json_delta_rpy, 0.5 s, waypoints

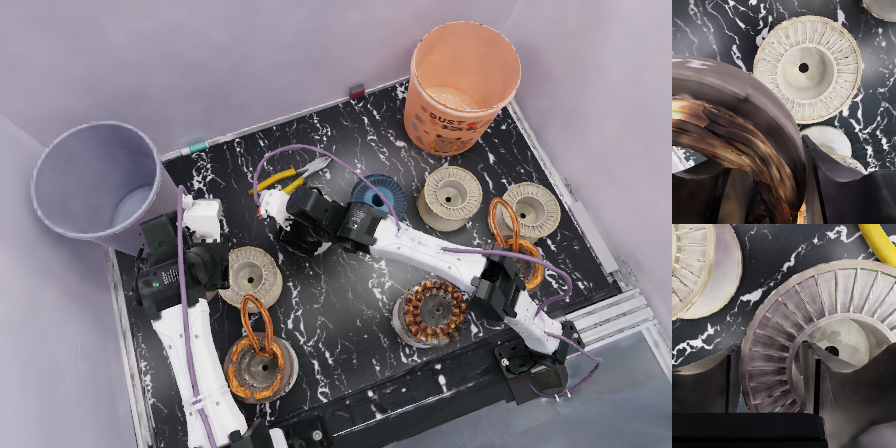R 407 136 116, 37 55 -75, 82 -57 -1, 40. L 359 303 225, 39 -16 -90, -35 -94 2, 34. Camera 122 145 1045, 29 -11 -95, -33 -94 0

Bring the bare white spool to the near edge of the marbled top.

{"right": {"position": {"x": -81.3, "y": -7.3, "z": 52.3}, "rotation": {"roll": 1.3, "pitch": -1.1, "yaw": 2.6}, "grip": 0.00}, "left": {"position": {"x": -0.1, "y": 0.1, "z": 0.2}, "rotation": {"roll": 0.0, "pitch": 0.1, "yaw": 0.0}, "grip": 0.00}}
